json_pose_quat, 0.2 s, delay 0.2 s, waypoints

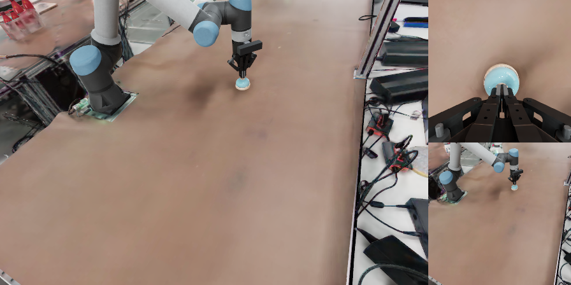R 527 298 64, 0 0 -100, -68 -73 0, 1. Camera 849 -543 636, -35 57 -74, 90 42 -11
{"arm": {"position": [0.527, 0.298, 0.064], "rotation": [0.001, -0.931, 0.365, -0.001], "gripper": 0.001}}

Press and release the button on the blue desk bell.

{"arm": {"position": [0.527, 0.298, 0.054], "rotation": [0.000, -0.931, 0.365, 0.000], "gripper": 0.000}}
